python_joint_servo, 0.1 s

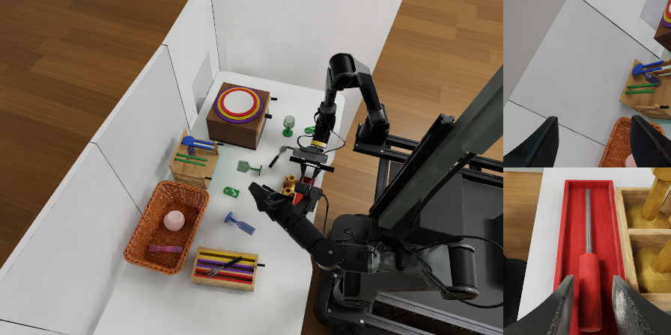R joints 17 122 -22 -67 -60 -6, 186 -55 29, 2 83 -55, 100 -2 0, 25. L joints 5 53 -33 83 -40 -18, 299 192 365, 84 -53 -14, -40 -42 -81, 51. Camera 206 568 1107, 15 -50 -85, -96 -29 0
right.servo_j([0.293, 2.132, -0.382, -1.174, -1.046, -0.103])
right.gripper.move(0.025)
left.servo_j([0.089, 0.921, -0.577, 1.453, -0.699, -0.322])
left.gripper.move(0.051)

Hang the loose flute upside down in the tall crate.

right.servo_j([0.237, 1.977, -0.354, -1.289, -0.998, 0.042])
right.gripper.move(0.026)
left.servo_j([-0.025, 0.952, -0.516, 1.376, -0.525, -0.350])
left.gripper.move(0.052)
